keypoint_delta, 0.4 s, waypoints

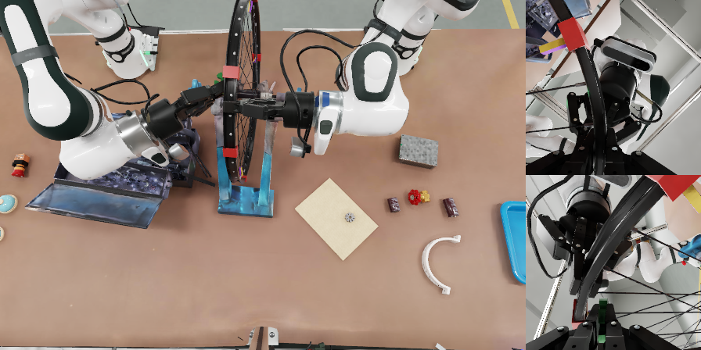R -94 573 398, 87 -9 48, -7 95 30, 10. L -78 573 353, -100 1 8, -6 -77 -64, 13. Camera 1062, -1 94 33, 100 1 0

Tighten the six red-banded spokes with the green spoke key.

R506497505499509500501491495 L504506490500512513500492498
